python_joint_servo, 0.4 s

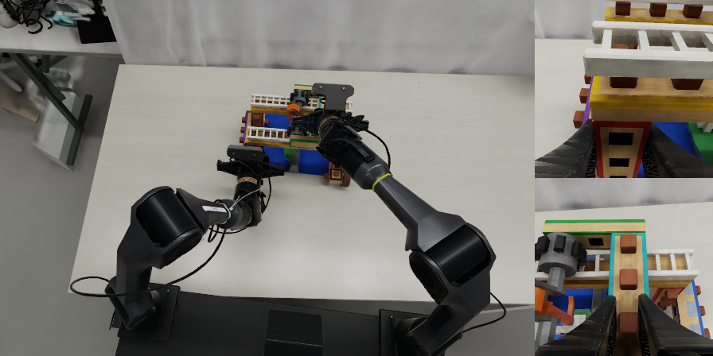R joints 39 109 -87 -39 42 59, 448 -63 221, 71 2 -70, 4 -100 2, 15. L joints -46 115 -45 -60 -51 24, 399 103 110, 92 3 -39, 3 -100 -1, 31. Camera -38 35 950, 39 3 -92, 11 -99 2
right.servo_j([0.679, 1.897, -1.511, -0.687, 0.728, 1.024])
right.gripper.move(0.015)
left.servo_j([-0.805, 2.005, -0.793, -1.044, -0.894, 0.417])
left.gripper.move(0.031)

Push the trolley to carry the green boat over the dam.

right.servo_j([0.710, 1.939, -1.574, -0.682, 0.761, 1.040])
left.gripper.move(0.000)
